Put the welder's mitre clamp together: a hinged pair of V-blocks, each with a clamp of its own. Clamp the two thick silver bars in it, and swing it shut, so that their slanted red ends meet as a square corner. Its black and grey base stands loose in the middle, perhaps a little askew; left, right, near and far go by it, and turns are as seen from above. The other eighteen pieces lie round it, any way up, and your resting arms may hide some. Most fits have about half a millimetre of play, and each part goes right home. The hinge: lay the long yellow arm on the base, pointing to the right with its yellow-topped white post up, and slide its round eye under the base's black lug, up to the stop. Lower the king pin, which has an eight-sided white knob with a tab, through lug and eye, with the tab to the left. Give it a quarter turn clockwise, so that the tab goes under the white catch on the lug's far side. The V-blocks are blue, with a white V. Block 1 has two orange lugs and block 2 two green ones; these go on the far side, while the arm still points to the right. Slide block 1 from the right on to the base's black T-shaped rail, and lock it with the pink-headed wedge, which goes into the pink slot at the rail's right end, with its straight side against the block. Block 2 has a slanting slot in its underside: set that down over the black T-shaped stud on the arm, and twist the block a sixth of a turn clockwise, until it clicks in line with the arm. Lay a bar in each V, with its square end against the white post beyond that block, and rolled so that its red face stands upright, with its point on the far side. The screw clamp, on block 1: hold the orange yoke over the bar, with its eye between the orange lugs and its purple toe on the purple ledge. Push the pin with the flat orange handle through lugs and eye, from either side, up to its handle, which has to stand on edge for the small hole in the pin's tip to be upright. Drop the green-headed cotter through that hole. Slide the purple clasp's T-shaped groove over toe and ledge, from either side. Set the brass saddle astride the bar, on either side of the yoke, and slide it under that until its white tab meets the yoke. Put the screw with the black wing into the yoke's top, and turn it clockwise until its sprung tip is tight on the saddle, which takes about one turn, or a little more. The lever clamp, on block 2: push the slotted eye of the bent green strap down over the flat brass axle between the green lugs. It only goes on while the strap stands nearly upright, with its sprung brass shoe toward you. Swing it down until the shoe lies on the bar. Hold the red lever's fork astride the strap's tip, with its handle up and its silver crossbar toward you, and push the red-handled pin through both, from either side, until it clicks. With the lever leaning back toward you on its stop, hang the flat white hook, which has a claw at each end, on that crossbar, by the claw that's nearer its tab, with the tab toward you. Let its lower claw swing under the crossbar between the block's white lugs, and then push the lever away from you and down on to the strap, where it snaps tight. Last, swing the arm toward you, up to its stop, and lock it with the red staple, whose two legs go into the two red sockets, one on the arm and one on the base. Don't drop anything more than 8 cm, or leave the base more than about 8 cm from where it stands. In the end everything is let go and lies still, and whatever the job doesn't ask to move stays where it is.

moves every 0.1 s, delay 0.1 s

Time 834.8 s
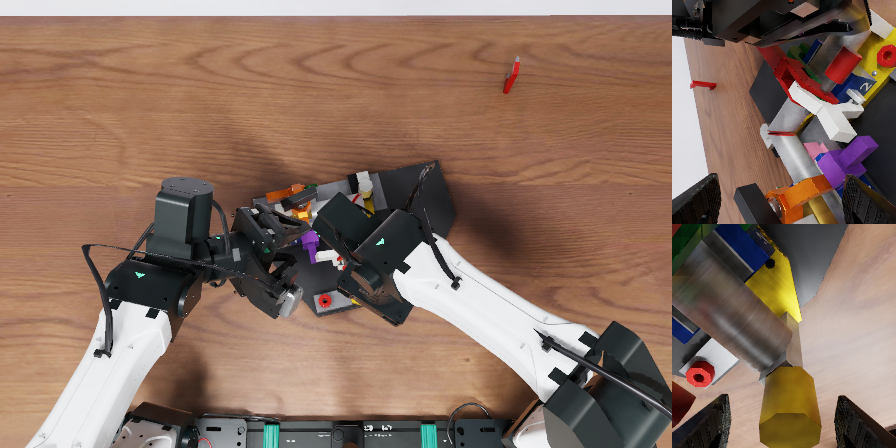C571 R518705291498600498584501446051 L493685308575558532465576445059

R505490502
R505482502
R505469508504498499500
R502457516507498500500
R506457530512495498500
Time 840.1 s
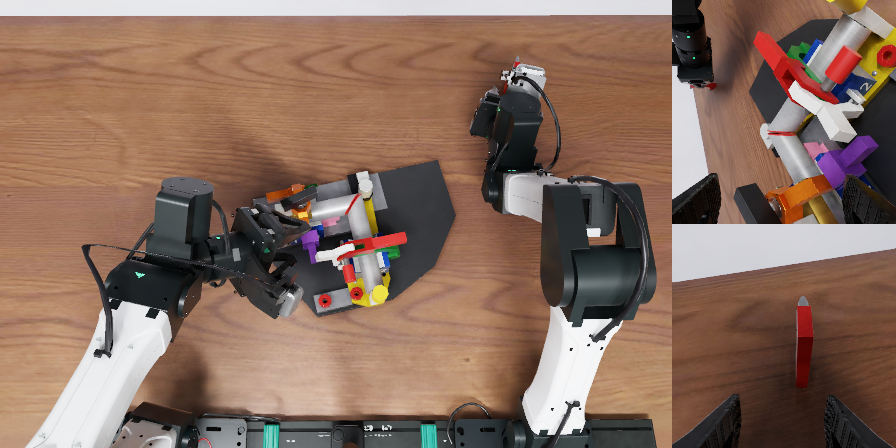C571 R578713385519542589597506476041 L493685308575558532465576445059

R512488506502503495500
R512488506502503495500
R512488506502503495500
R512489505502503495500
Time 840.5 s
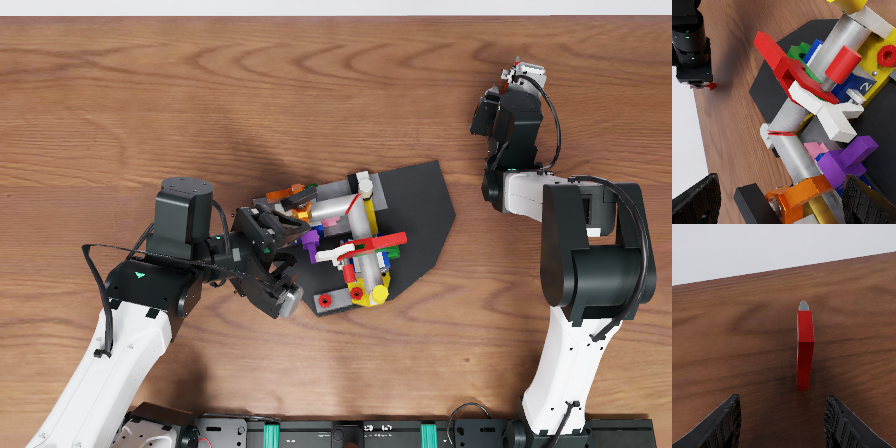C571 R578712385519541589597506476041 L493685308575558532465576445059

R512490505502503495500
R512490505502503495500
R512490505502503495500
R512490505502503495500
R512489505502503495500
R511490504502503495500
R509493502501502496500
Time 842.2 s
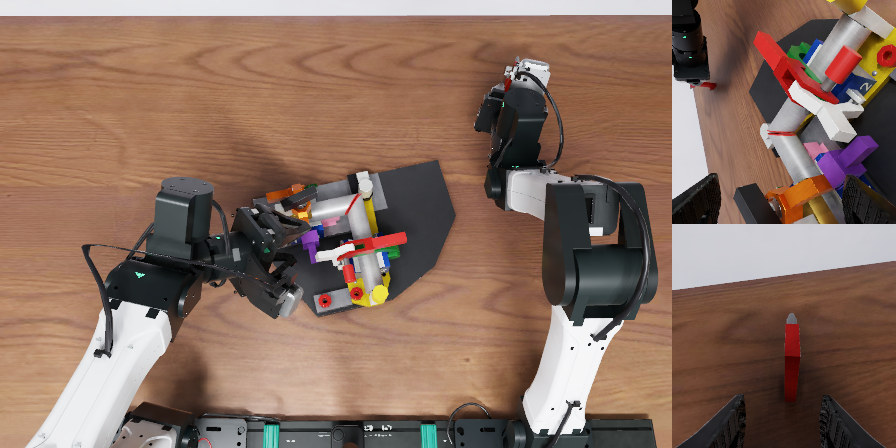C571 R581711386522540589597502475037 L493685308575558532465576445059

R502495501
R502495501
R502495501
R502495501
R501496501
R501496501
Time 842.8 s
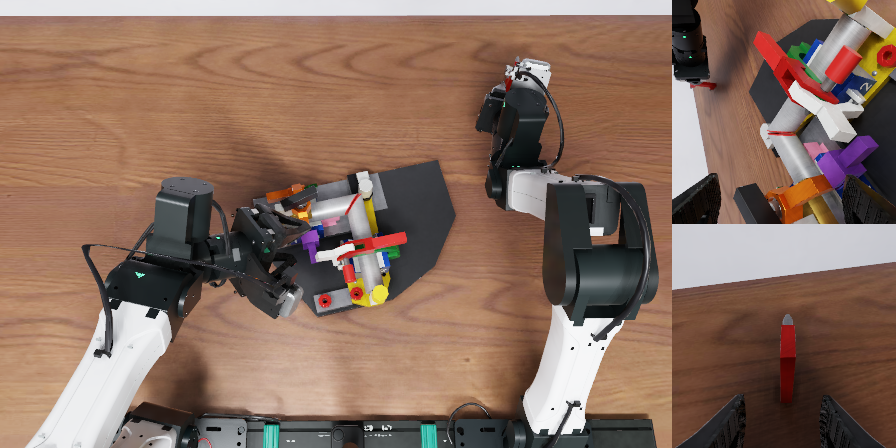C571 R581711386523540589597501475037 L493685308575558532465576445059

R500497501
R500497501
R500497501
R500498501
R500498500
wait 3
R502500505
R503502510500499500500
R504505514
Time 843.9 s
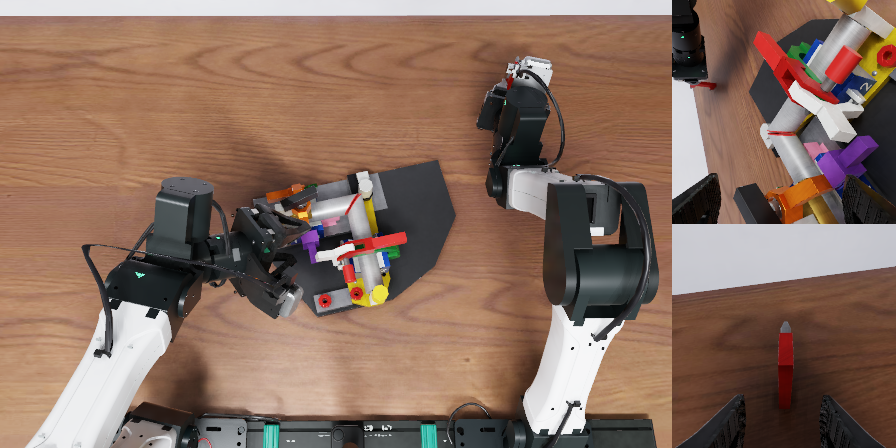C571 R582708388523537590597502474037 L493685308575558532465576445059

R504514513498497500500
R501518507496497500500
R498518506496496500500
R496514507497496501500
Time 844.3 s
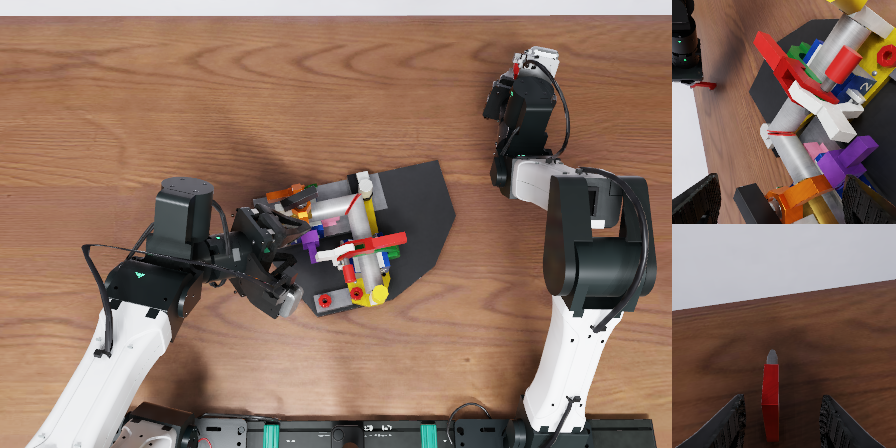C571 R585710392524537590596501473037 L493685308575558532465576445059

R495512506498497501500
R496513506497497501500
R497514506497497501500
R497514506497497501500
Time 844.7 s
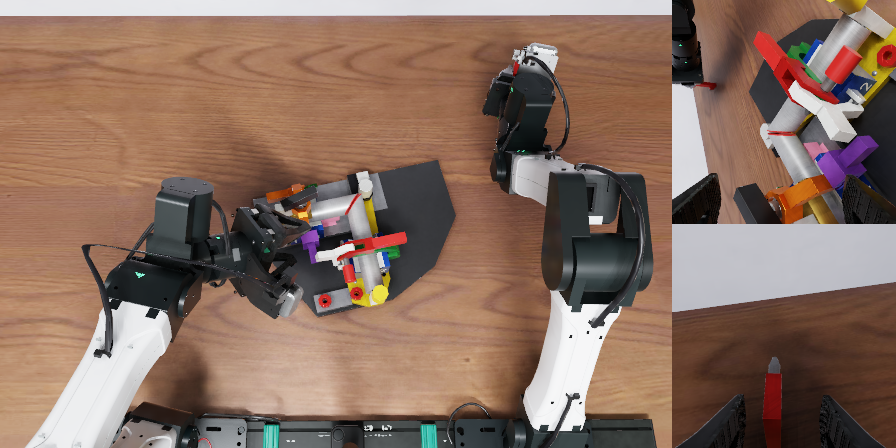C571 R585710394524536590597501474037 L493685308575558532465576445059

R497514505497497501500
R497514505497497501500
R496513504497497501500
R496513502497498501500
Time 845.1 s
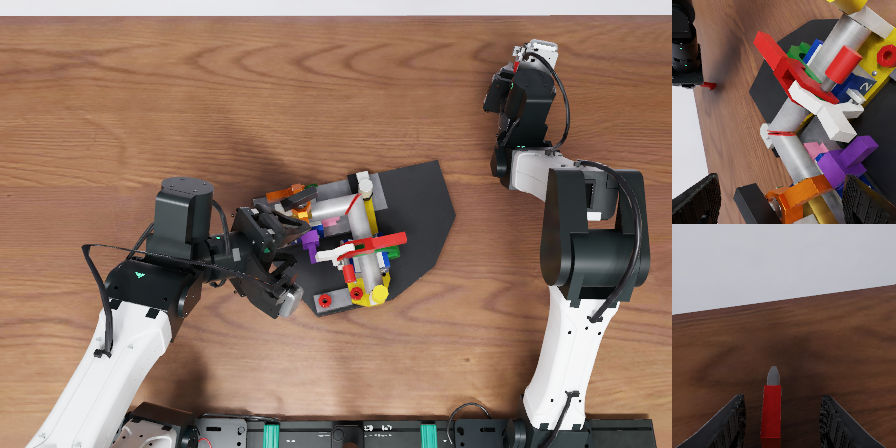C571 R585711396524536590597501474037 L493685308575558532465576445059

R496512500497498501500
R496512499497498501500
R495512499497497501500
R495512499497497501500
R495512499497497501500
R495512499497498501500
R495512499497498501500
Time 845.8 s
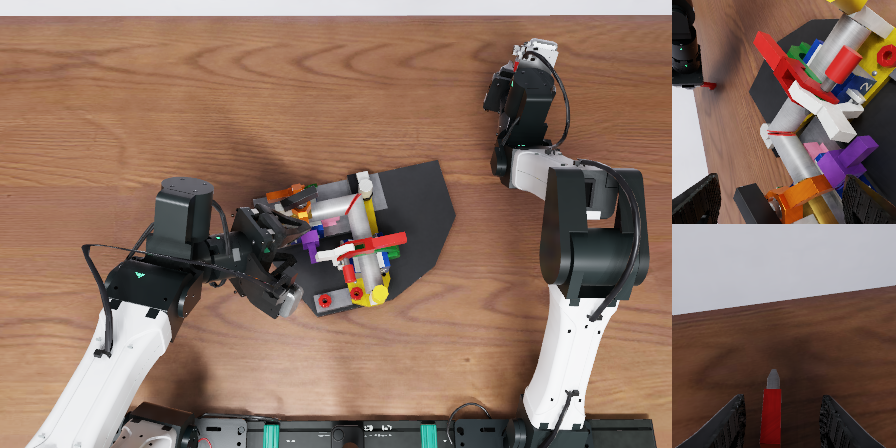C571 R585711397523537590597501475037 L493685308575558532465576445059

R496511499497498501500
R496509500498498501500
R496508500
R496508500
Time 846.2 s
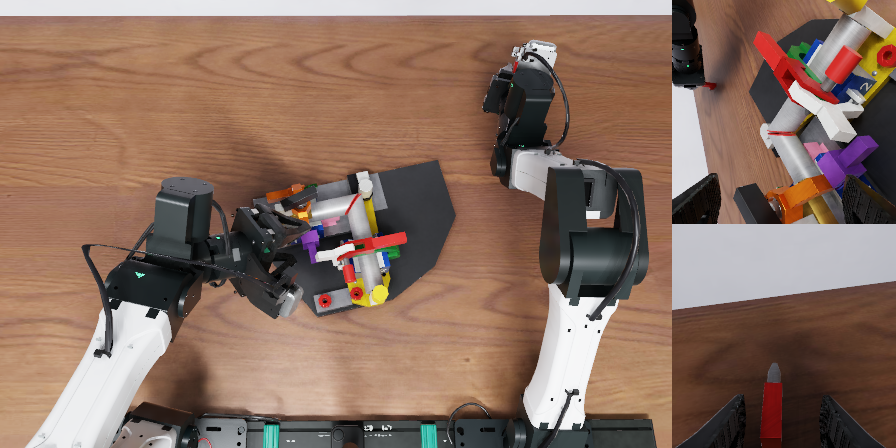C571 R585712396523538590597500475037 L493685308575558532465576445059

R496507500
R497507500
R496507500
R497506500
R497504500
R497504500
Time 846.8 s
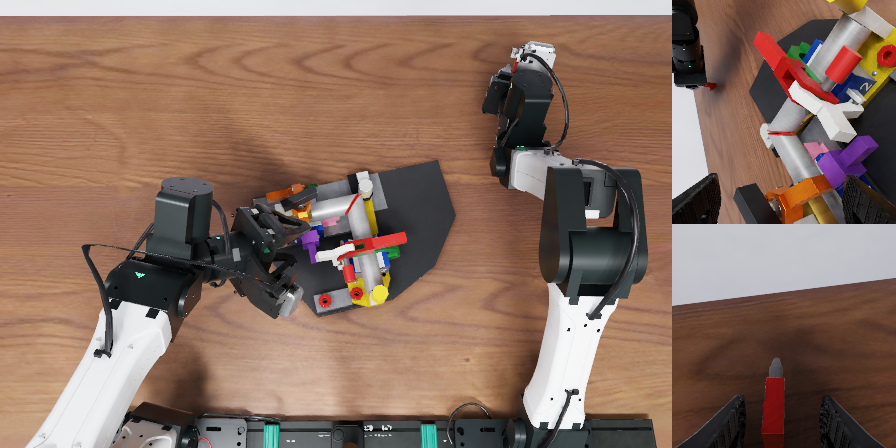C571 R585713396522538590597501476037 L493685308575558532465576445059

R497504500
R498504500
R498503500
R498503500
R498503500
R498503500
R498503500
R497504499
R497503500
R498502500
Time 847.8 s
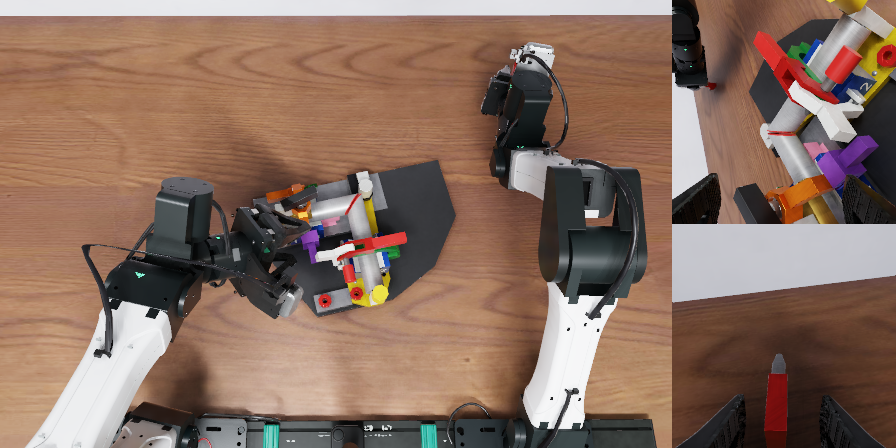C571 R585714396522539590597501476037 L493685308575558532465576445059

R498501500
R498500500
R498500500
R498500500
R498500500
R498500500
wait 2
R500500500500500500463
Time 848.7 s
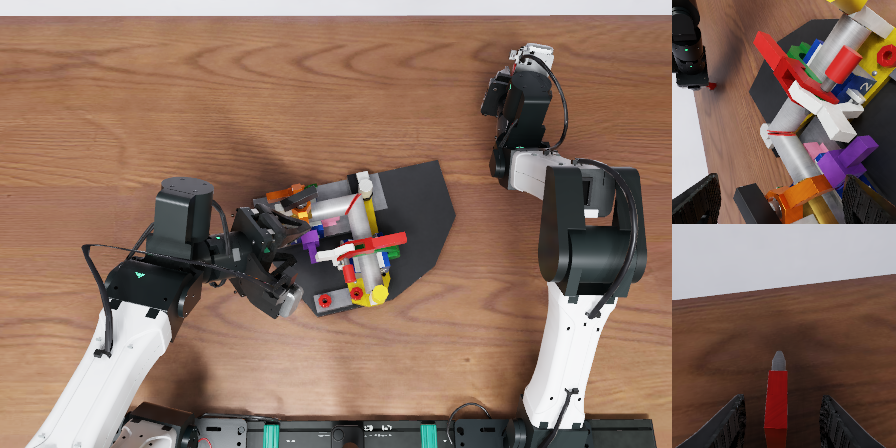C571 R585714396522539589597501476037 L493685308575558532465576445059

R500500500500500500463
R500500500500500500487
R500500500500500500492
R500500500500500500492
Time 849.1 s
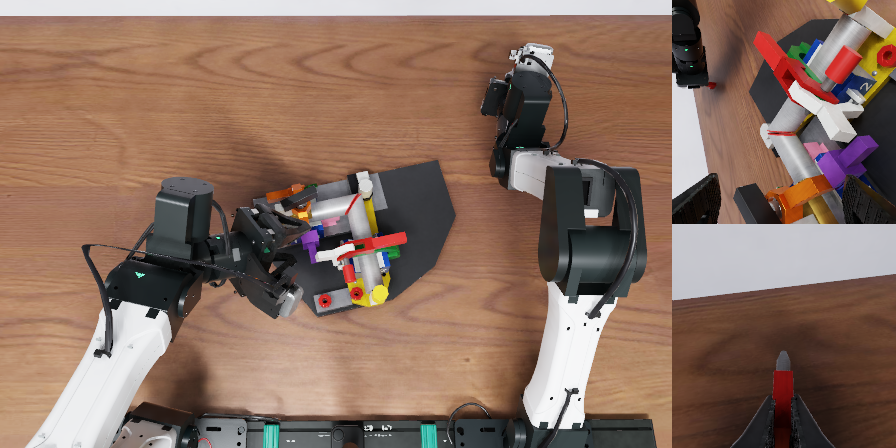C571 R585714396522539590597501476009 L493685308575558532465576445059

R500500500500500500492
R500492499 L499496504498499500500
R500484499 L497492509496497501500
R499471498 L494486517494495501500
R498458496500499499492 L492479524494492501500
R489455486497495496492 L489476529492490502500
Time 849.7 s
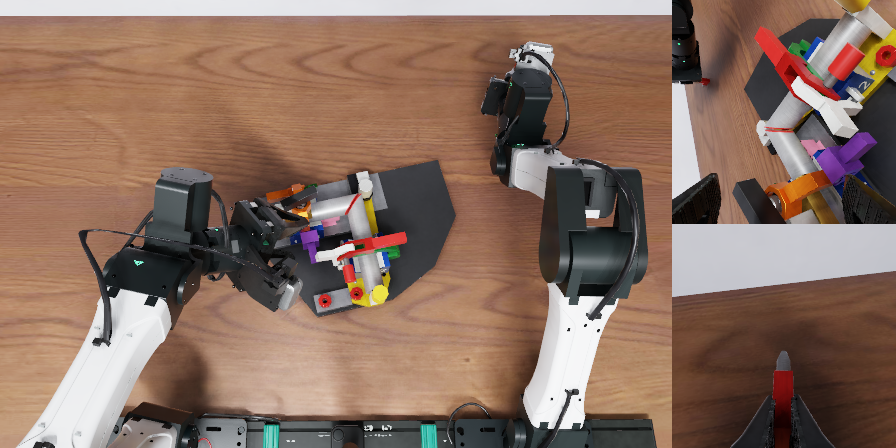C571 R585714395522544587597500476009 L492683311573561530466571439059

R480453478496490493492 L487474531490488503500
R481456480499491493492 L489480525493490502500
R475465475497489491492 L487480526492489503500
R472477469493488490492 L483479526488488503500
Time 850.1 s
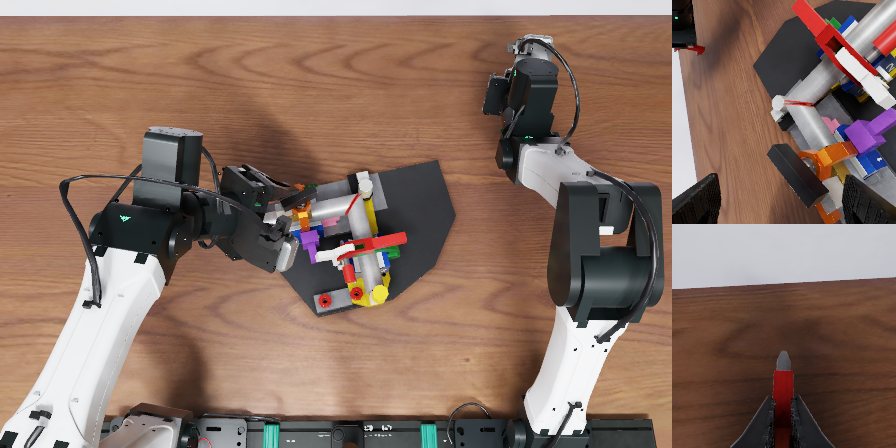C571 R580705390518548586598493484009 L489676318568567530470562428059

R475483469493489490492 L484479527491489503500
R474476470495488490492 L482479526491488503500
R474474467494488489492 L481480523489487503500
R476475469495489490492 L482482523491488503500
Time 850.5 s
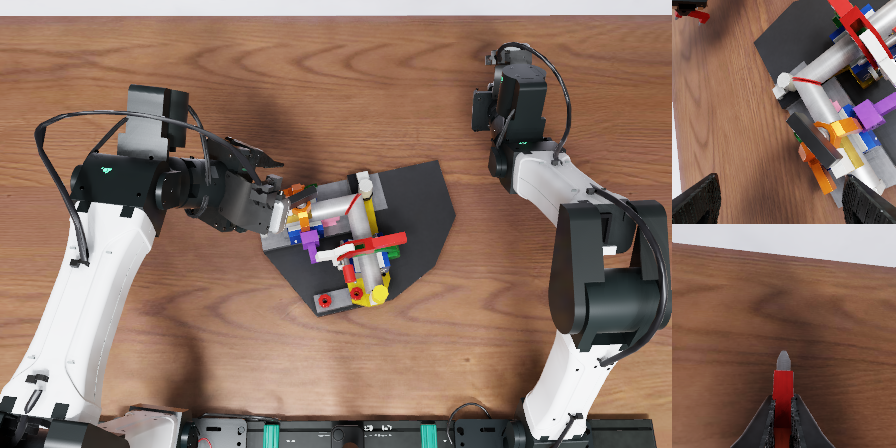C571 R572705380513559580598483497009 L484670325563573527477551417059

R475473469495489489492 L483484520492489503500
R475475466494489489492 L483486517491489503500
R479478469495490490492 L485488515492490502500
R479476470495490489492 L486491513494491502500
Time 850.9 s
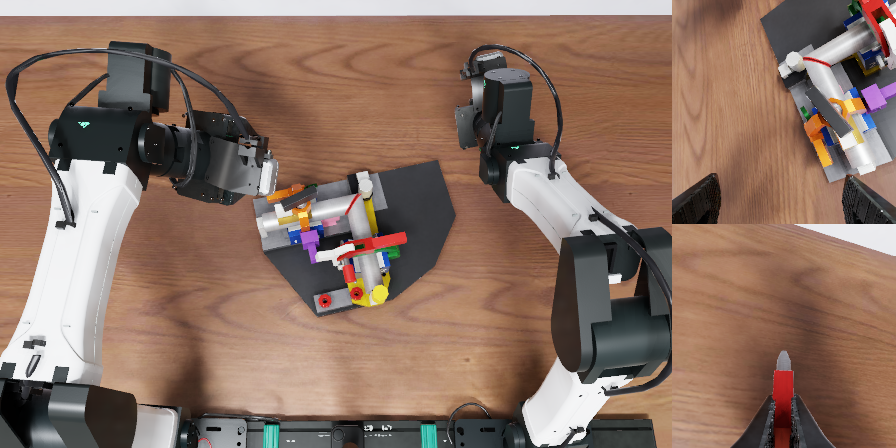C571 R563701371507566575596475513009 L479665330558577526485541410059

R480477467494491488492 L487492511494492502500
R482476471495492489492 L489493509495494502500
R481470473497491489492 L490495508496495502500
R482467472497491489492 L491496507496495502500
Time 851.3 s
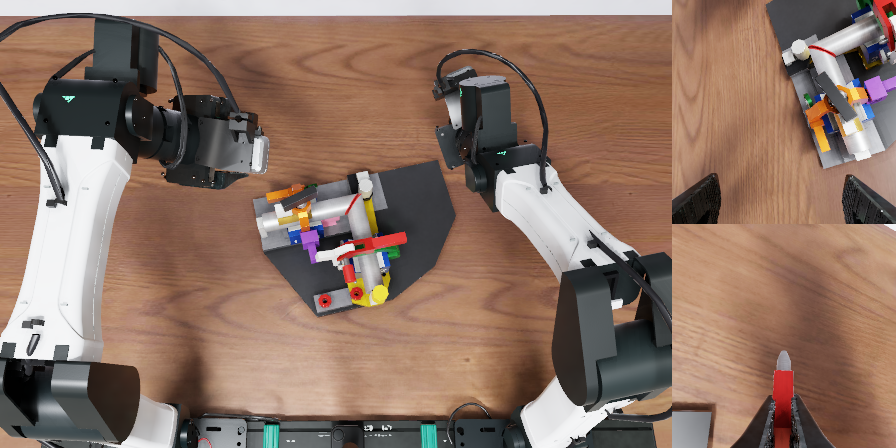C571 R555700360506576565591469527009 L476663332555580524489536407059

R483464478499491490492 L492496506497495502500
R481458480501491491492 L494498505498496501500
R481458478500490492492 L495499504499497501500
R483461478500491492492 L496500503
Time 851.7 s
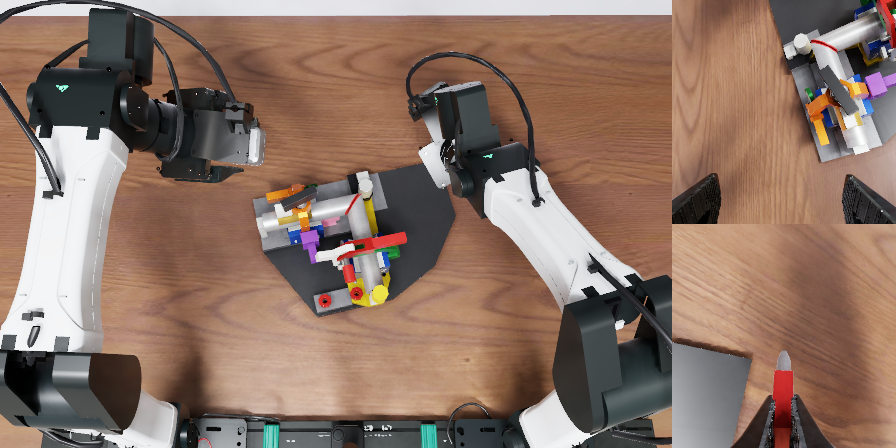C571 R548696350507582556584465542009 L475662333554581524492534406059

R482461477500490493492 L497500503
R481462474499489493492 L497500503
R482463474499490494492 L497500503
R481462474500489494492 L497500503
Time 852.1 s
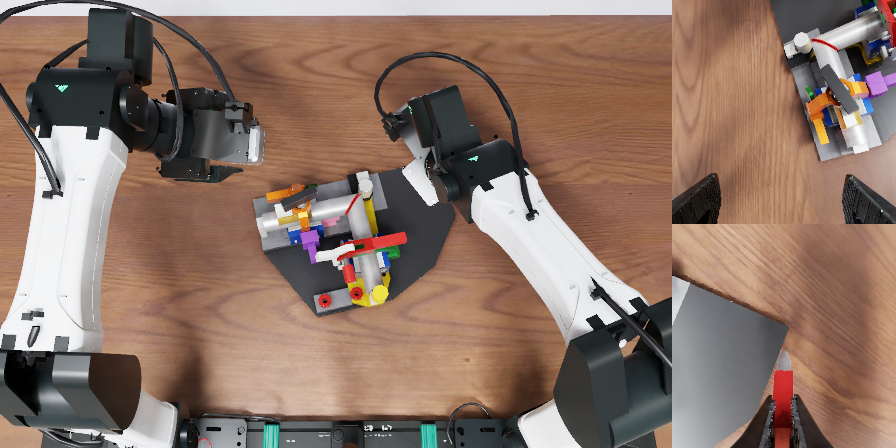C571 R541691340506588548575464556009 L475662333554581524492534406059

R482463472499489495492 L497500503
R483465471499489495492 L497500502
R482465470500488496492 L498500501
R482467468499488496492
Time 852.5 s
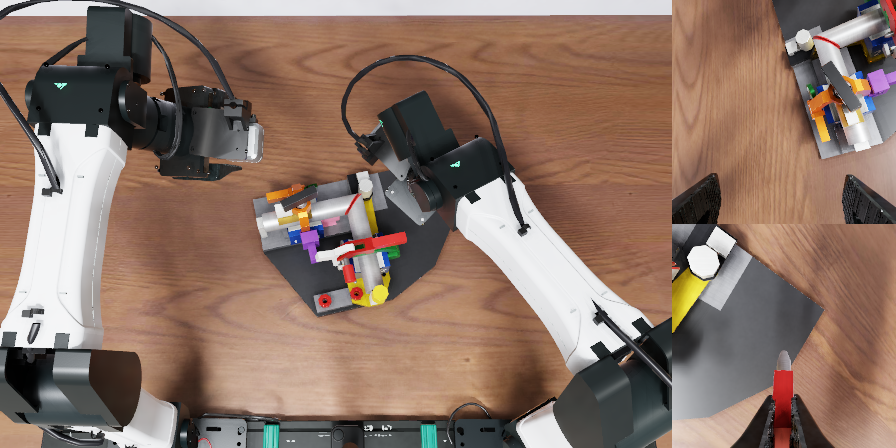C571 R535686330507592540565466568009 L474662334553581525493533406059

R483468467499487497492
R483470467499487498492
R483472465499487498492
R482474465498487499492
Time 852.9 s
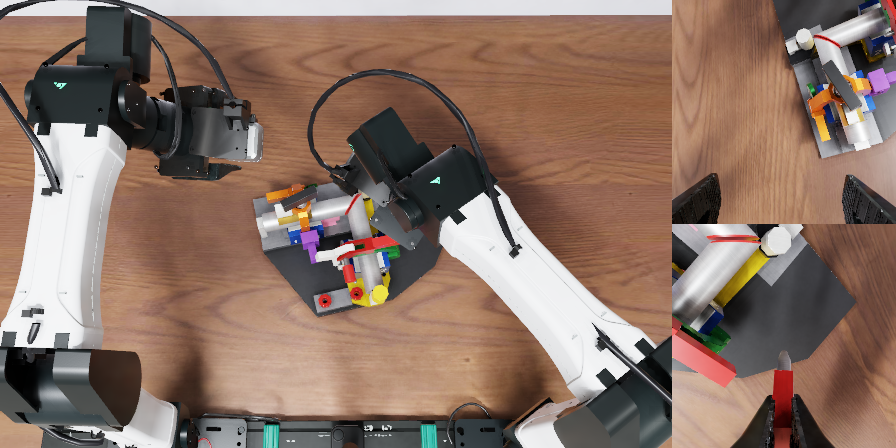C571 R529681318508594532552469579009 L474662334553581525493533406059

R480476464498486499492
R480478463497486500492
R481481463497486500492
R480485464496485500492
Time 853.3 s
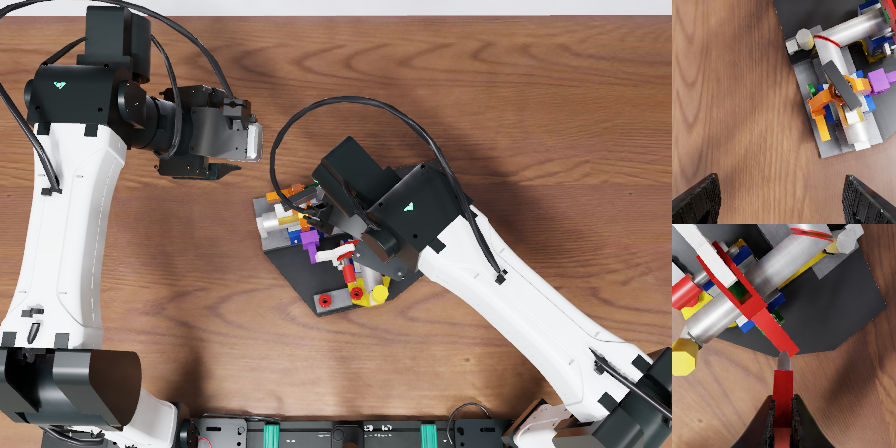C571 R522678306508596526538473589009 L474662334553581525493533406059

R479489463496485499492
R481492468496486499492
R479499469495485497492
R477506470494484495492
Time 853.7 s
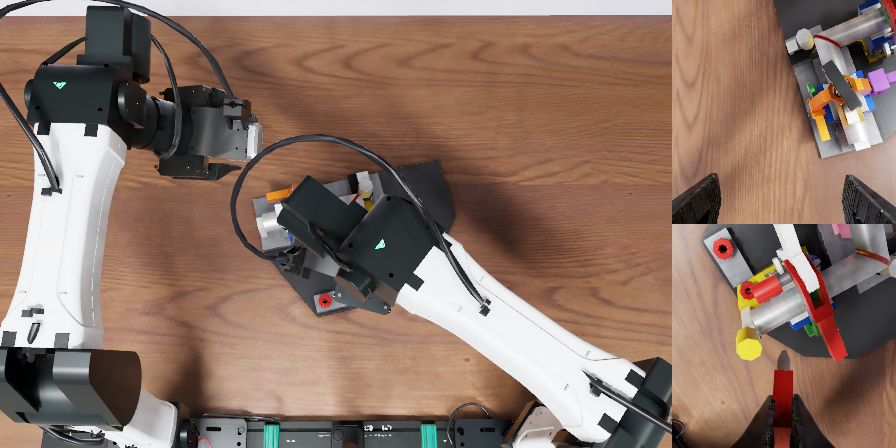C571 R515676295507597522523477595009 L474662334553581525493533406059

R480509476495486495492
R479515480495486493492
R478519483495486491492
R481516486496487492492
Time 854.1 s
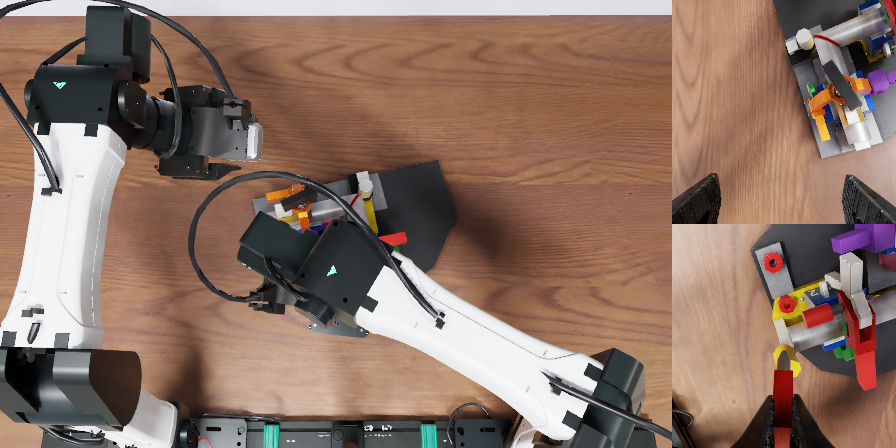C571 R506681288511598517506483598009 L474662334553581525493533406059

R483522491495488490492
R483525497495487489492
R485522499496489491492
R490527502495489488492
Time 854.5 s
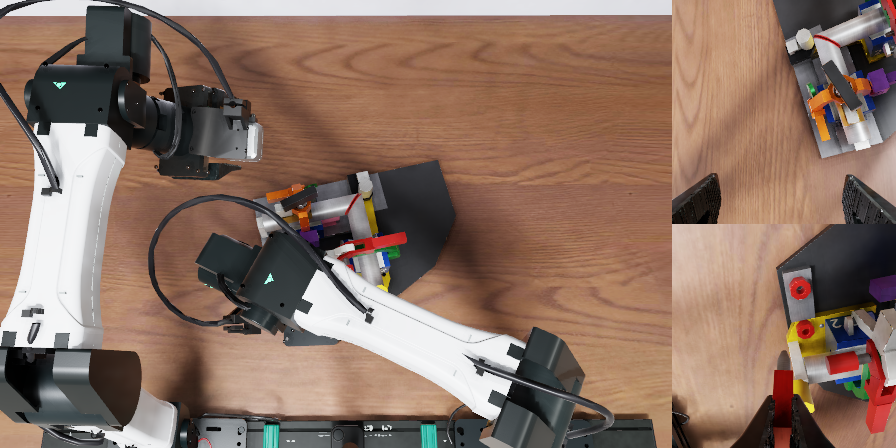C571 R500690286521597512493489599009 L474662334553581525493533406059

R492527506495489487492
R492525508496489489492
R498524509497491490492
R503518511499493493492
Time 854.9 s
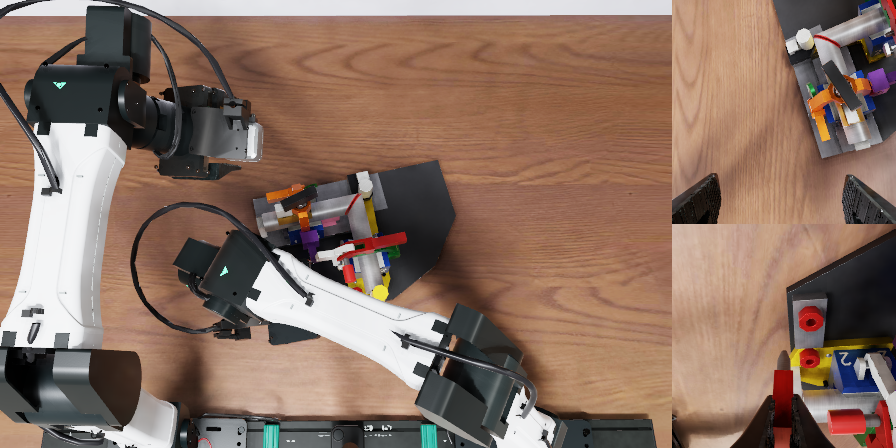C571 R497701288531595507485498599009 L474662334553581525493533406059

R505513512500494494492
R505512512500495495492
R505511513500496496492
R504506511501497497492
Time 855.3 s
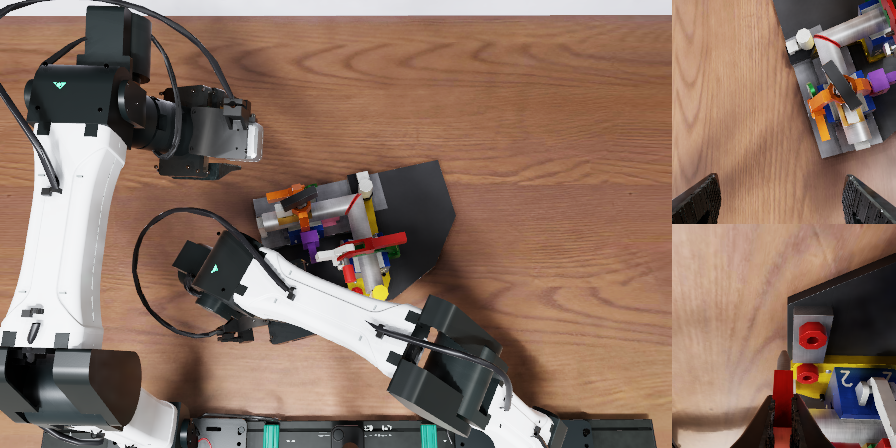C571 R498705289536593506480501598009 L474662334553581525493533406059

R505504510502498498492
R505503510
R506505510
R510506510
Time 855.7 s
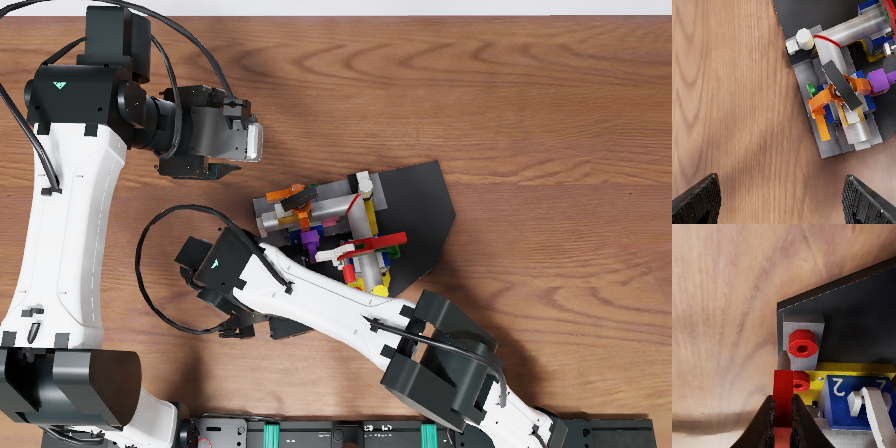C571 R497707291535593507479500598009 L474662334553581525493533406059

R512508508501498497492
R513508506500498496492
R512505503500498496492
R511503503500499496492
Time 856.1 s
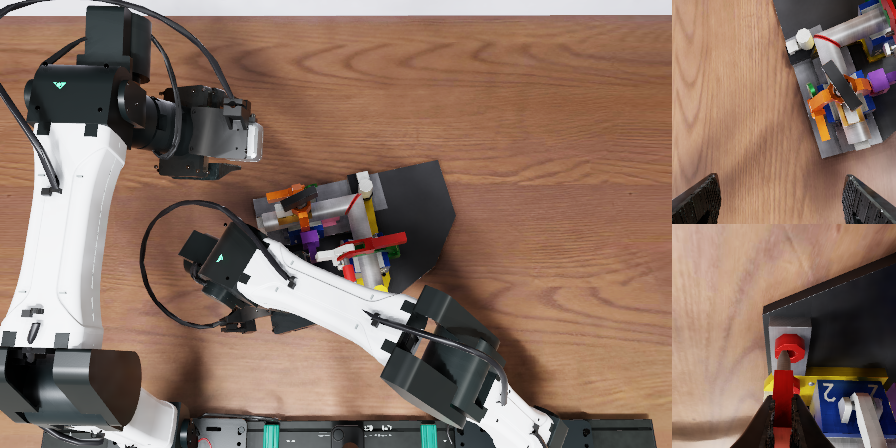C571 R497708293534594508479500598009 L474662334553581525493533406059

R511503502500499496492
R510503502500499496492
R510503502500499496492
R510503502500499496492
R510503502500499496492
R510503502500499496492
R510503501500499497492
R507502501
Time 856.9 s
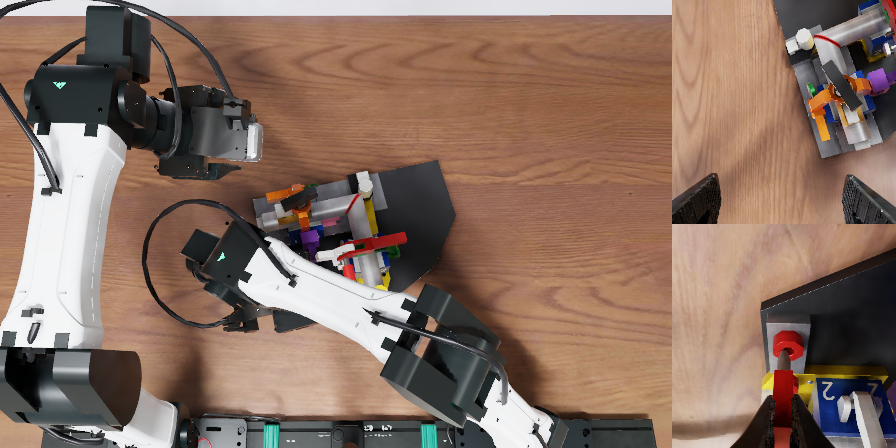C571 R499709293536593508478500598009 L474662334553581525493533406059

R504500500
hold
hold
R500498501
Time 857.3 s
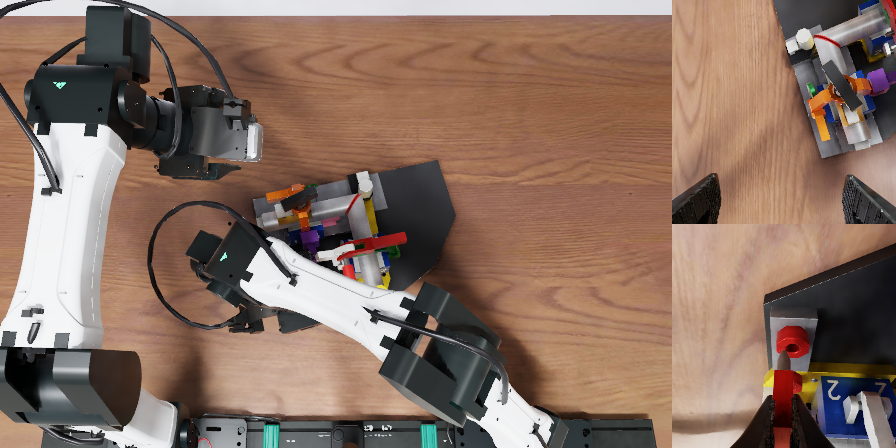C571 R500709293538592507478501598009 L474662334553581525493533406059

R500498501
R500498501
R499498501
R500497501
R500497501
R499497501
R499497501
R499497501
R499497501
R499497501
R499498501
R502499502501499500492
R504500503
R505503504
R504503503
R503501502
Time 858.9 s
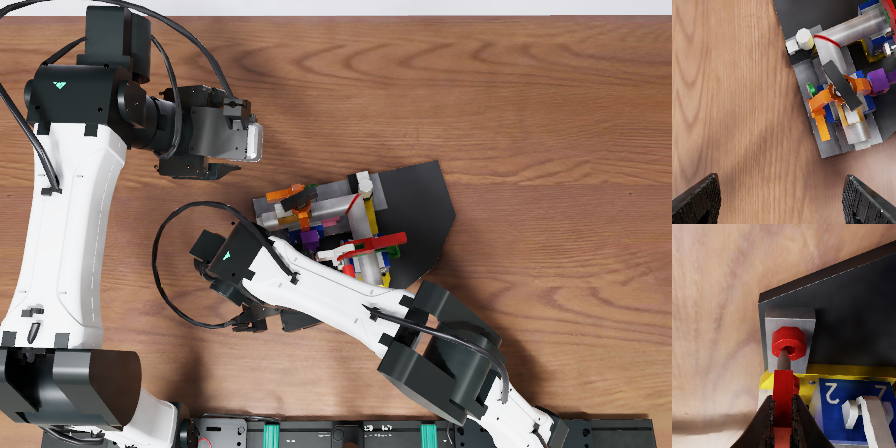C571 R501711294538592508477501597009 L474662334553581525493533406059

R501498501
R500497500
R500496500
R500496500
R500496500
R500496500
R500496500
R500496500
R500496500
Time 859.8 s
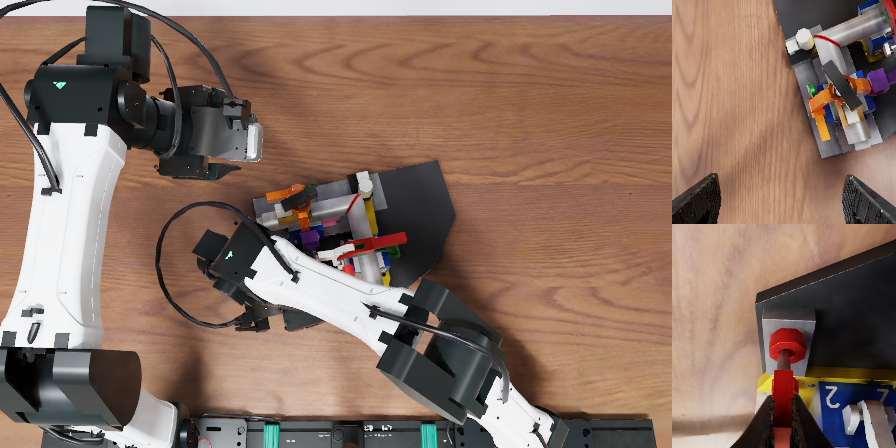C571 R502712294539592508477501597009 L474662334553581525493533406059

R499496501
R499496501
R499496501
R499496501
R499496500
R499496500
R499496500
R499496500
R499496500
R499496500
R499497500
R499497500
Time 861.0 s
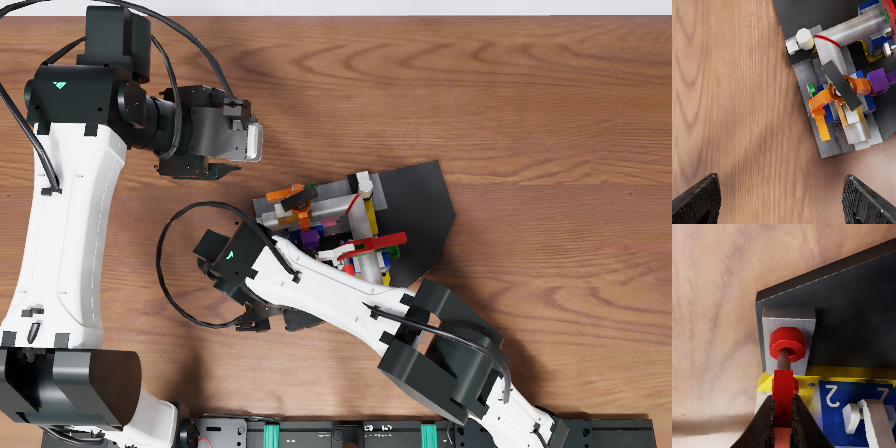C571 R502711294538592508477501597009 L474662334553581525493533406059

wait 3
R500500500
R500500501
hold
R501501501501500500492
hold
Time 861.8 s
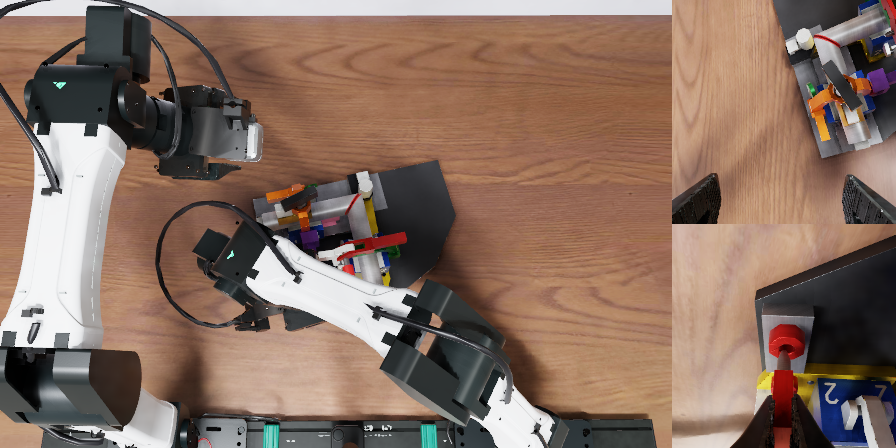C571 R502711295538592509477500597009 L474662334553581525493533406059

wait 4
R500501501
hold
R500502501
R500503501
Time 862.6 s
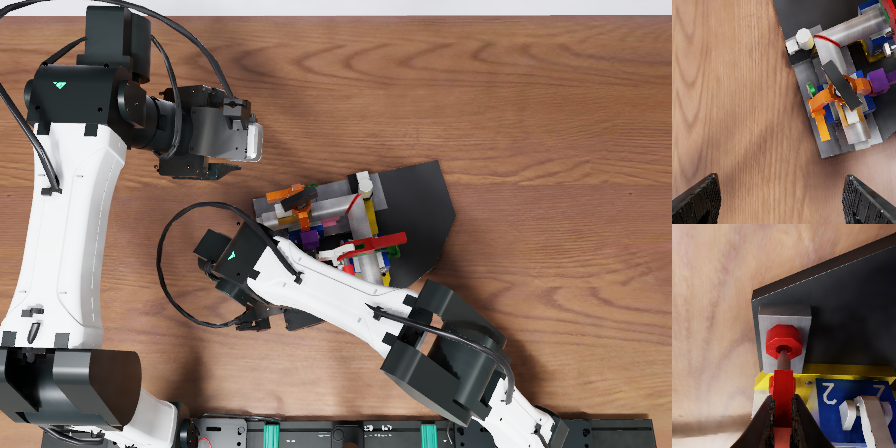C571 R502711295538592510477499597009 L474662334553581525493533406059

R500503500
R500504500
R501504500
R501505500
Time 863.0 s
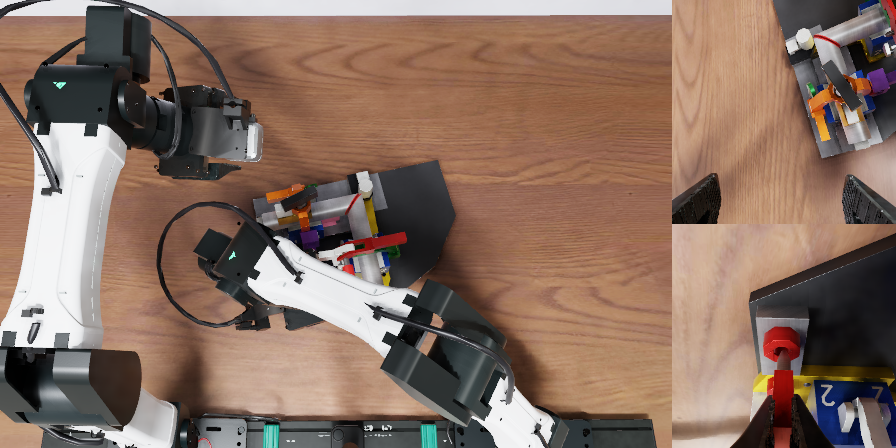C571 R502712295537592510477499597009 L474662334553581525493533406059

R501504499
R501503500
R500502500
R500502500
R500502500
R500502500
R500502500
R500502500
R500502500
R500502500
R500502500
R500502500
R500502500
R500502500
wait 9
R500502500
R500502500
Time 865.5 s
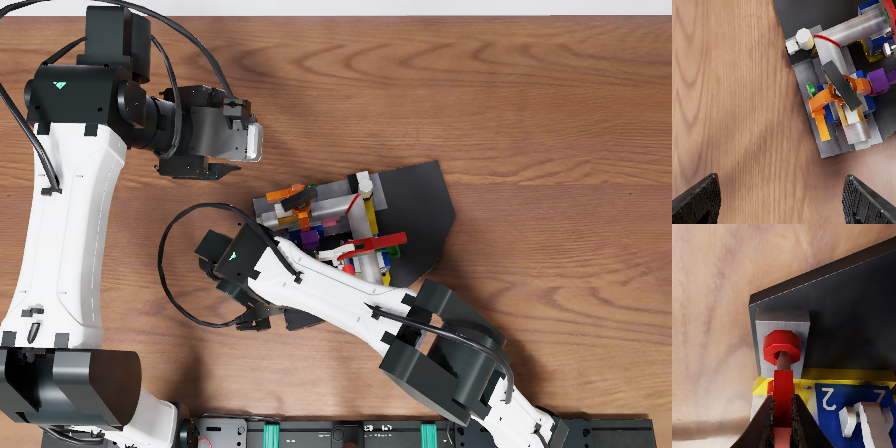C571 R502712295538592510477499597009 L474662334553581525493533406059

R500502500
R500503499
R500504499
R500504499
R501505499
R501507498
R501508498
R502509497499500499492
R502510497
R502511497
R501511497498500499492
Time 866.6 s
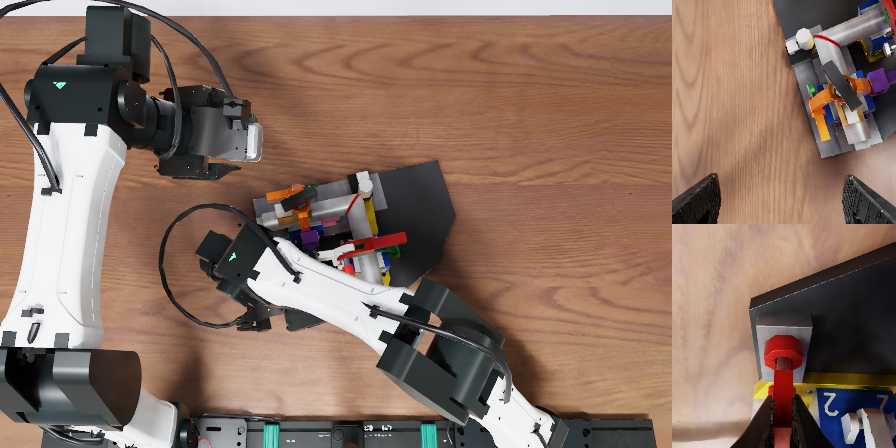C571 R502714295538592509477500597009 L474662334553581525493533406059

R501511497
R501508497
R501505497
R501504497
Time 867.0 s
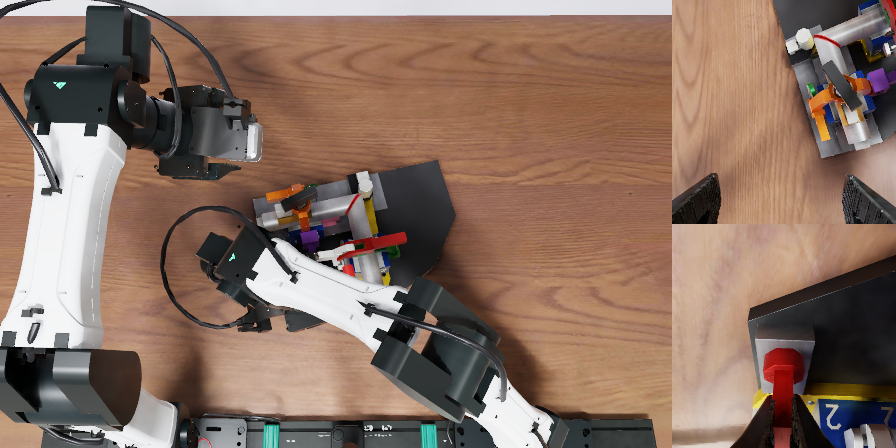C571 R502715295539592509477501597009 L474662334553581525493533406059

R501504497
R501504497
R501504497
R501504497
R502504497
R500498499500500501492
R499493501501500502492
R499493501501500502525
R499493501501500502525
R499493501501500501517
R500493501
R499493501
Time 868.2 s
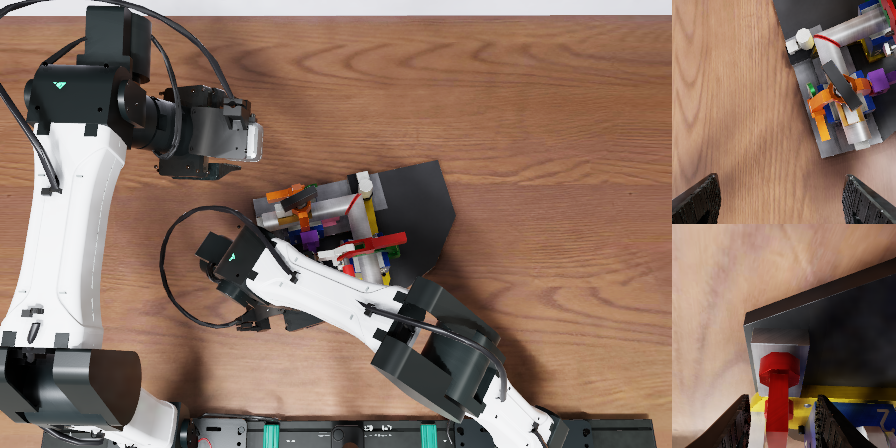C571 R501716295538592509477500597032 L474662334553581525493533406059

R499493501
R497486499
R494479498
R490470495501503503500
R487465492502506507500
R493464487502512510500
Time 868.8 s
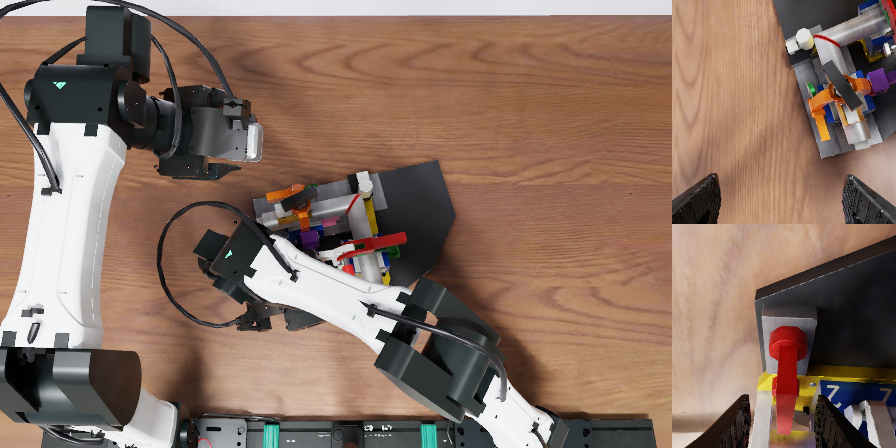C571 R502711294540591507479502598032 L474662334553581525493533406059

R497461482502516514500
R504456483502520516500
R513456483501523515500
R522464491500525513500
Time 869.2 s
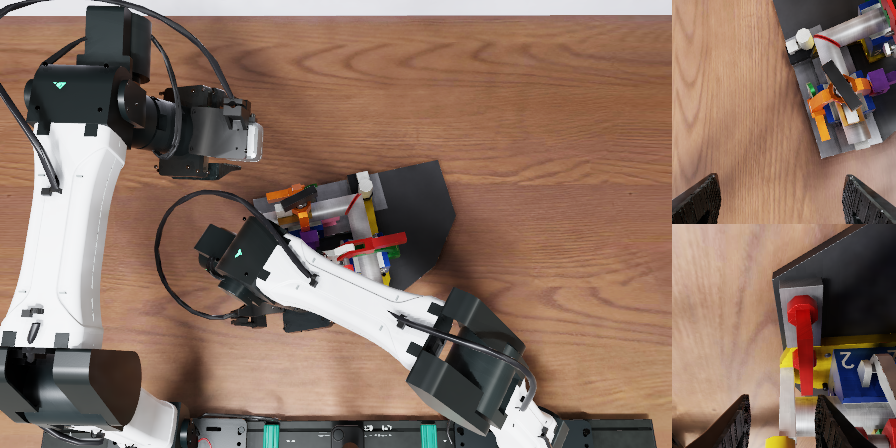C571 R503701290530595504494498600032 L474662334553581525493533406059

R529470500500527511500
R533475510501526509500
R532479515502524508500
R525483513502519506500
